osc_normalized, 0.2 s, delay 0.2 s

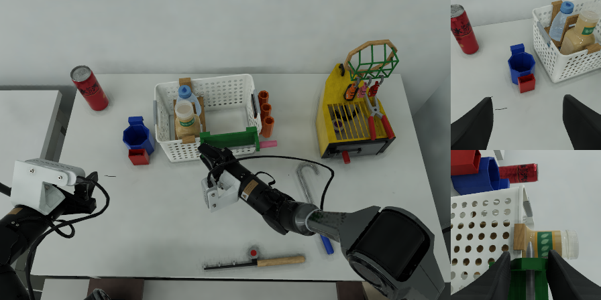R 342 81 154, 67 74 -10, 13 2 99, 28. L 237 309 268, 80 -17 -57, -21 -98 -1, 56. Camera 3 14 854, 44 3 -90, 2 -100 -3

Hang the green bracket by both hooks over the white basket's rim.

[0.001, -0.003, -0.002, -0.003, -0.003, -0.006, 0.74, 0.000, 0.000, 0.000, 0.000, 0.000, 0.000, -0.26]
